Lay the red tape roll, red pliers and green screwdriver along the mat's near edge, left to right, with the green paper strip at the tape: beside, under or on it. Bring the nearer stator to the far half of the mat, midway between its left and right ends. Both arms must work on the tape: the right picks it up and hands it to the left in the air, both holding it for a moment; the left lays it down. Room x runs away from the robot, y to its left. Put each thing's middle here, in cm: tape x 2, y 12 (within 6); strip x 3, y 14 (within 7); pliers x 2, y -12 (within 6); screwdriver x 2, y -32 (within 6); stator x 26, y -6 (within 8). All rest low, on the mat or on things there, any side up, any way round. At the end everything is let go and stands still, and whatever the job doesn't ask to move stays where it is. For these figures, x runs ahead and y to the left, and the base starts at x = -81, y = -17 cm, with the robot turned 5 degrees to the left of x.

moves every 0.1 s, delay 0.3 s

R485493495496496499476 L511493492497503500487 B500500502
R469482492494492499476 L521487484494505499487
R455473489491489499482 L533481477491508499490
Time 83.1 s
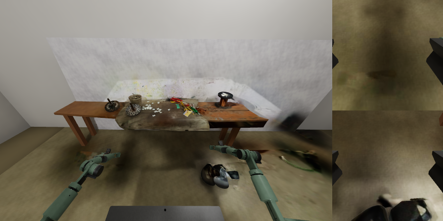C532 R611692409502568573600496501076e614646272 L390702398502568573600499499077e384647258 E500532

R446470486488487499500 L539477472489510499500e485497511
R443467487489487499505 L542475470489511499500e487496516
R443468485489486498500 L541474470489511499500
R443468485488486498500 L543474470488511498500
R443467486488486498500 L543474471488511499500
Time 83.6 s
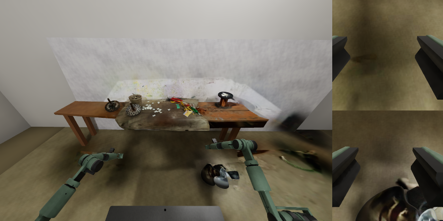C532 R592683402492581559598495519050e610643282 L406693387511578562599497486061e382646261 E500532

R448470487489487499500 L543473471489511499500
R453473489491489499500 L543473471489511499500
R473483495496494500500 L544473471488511499500
R490492501 L544472472488511498500e519489540
R498498502 L544472472489511498500e520487539
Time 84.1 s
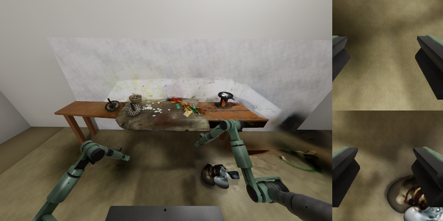C532 R565669392484592535590499543050e601635302 L428679370523589540594490467061e385644276 E500532

R498498503 L543472471489511499500
R497497503 L540475474490510499500
R498499501 L536478478491509499500
L520488488495505499500e508491516
L506496498e495497507
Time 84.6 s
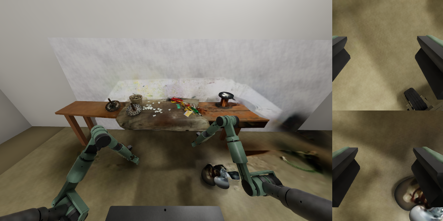C532 R560666391482593532588500547050e597633306 L451664354530594514585480452061e397639294 E500532

hold
hold
hold
R500493500e500493501 L500494501e499494500
R500486500e500486501 L500487500e500487499
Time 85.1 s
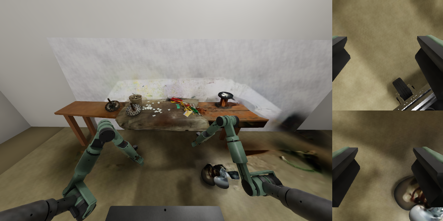C532 R560666391482593532588500547050e597632306 L459660349532595506582476447061e402635301 E500532

R500482500e499482501 L500483500e500482499
R500482500e499481501 L500482500e500482500
R500482500e500482501 L500482500e500482500
R500482500e500482501 L500483500e499482500
R500482500e500482500 L500483500e499482500
R500482500e499482501 L501482500e500482500
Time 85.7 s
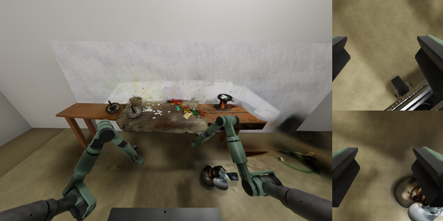C532 R561663390483593532589500546050e598629304 L459656348532595506581476447061e403632300 E500532

R500482500e499482501 L501482500e500482500
R500482500e500482501 L500483500e500482500
R500482500e500481501 L500483500e500482499
R500483500e500482500 L500482500e500482500
R500482500e500482500 L500482500e500482500
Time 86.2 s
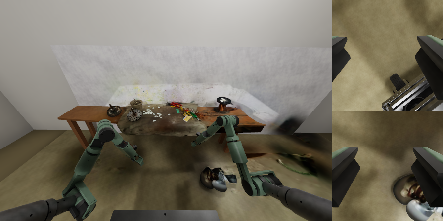C531 R558660396483593532589500547050e596627310 L457654354532595506582476447061e401629305 E500532

R500482500e500482501 L500483501e500482500
R500482500e500482501 L501483500e500482500
R500483500e500482500 L501482500e500482500
R500482500e499482500 L500482500e500482500
R500482500e499482500 L500482500e500482500
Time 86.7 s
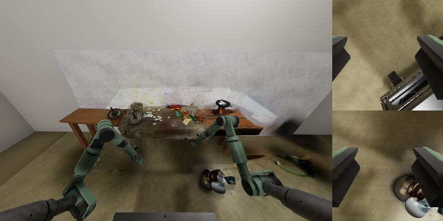C533 R558670389482593532588500547050e596636304 L457663347532595506582476448061e401639298 E500532

R500482500e500482501 L500483500e500482500
R500482500e500482501 L500483500e499482500
R500483500e500482500 L500482500e500482500
R500483500e500482500 L500482501e500482500
R500482500e500482501 L501482500e500482500
